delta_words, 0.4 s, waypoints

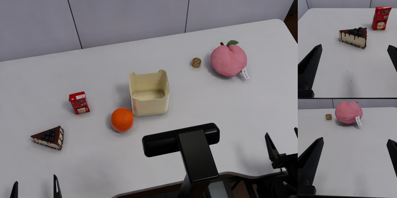R 362 749 353, -19 2 98, 98 5 19, 81. L -288 769 227, -20 5 98, 98 0 20, 94. Camera 877, 0 85 53, 100 0 0

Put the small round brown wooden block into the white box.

R left 60 up 28 away 118 tipnear 27 cw 1 tipleft 9 close 25
